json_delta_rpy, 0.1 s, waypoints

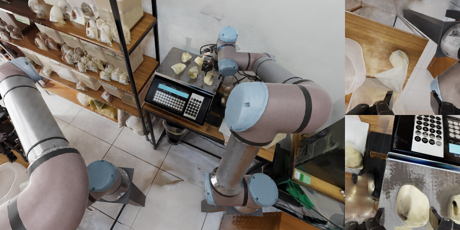R 600 -148 235, 14 2 -99, 17 98 4, 71. L 22 583 373, -50 -21 -84, 4 -97 22, 60. Camera -121 35 1058, 48 2 -88, 8 -100 2

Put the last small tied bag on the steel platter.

{"right": {"position": {"x": -43.2, "y": -39.2, "z": 52.0}, "rotation": {"roll": 0.2, "pitch": -0.3, "yaw": -0.3}}, "left": {"position": {"x": -0.1, "y": -0.2, "z": 0.2}, "rotation": {"roll": -0.3, "pitch": 0.0, "yaw": -0.7}, "grip": 0.69}}
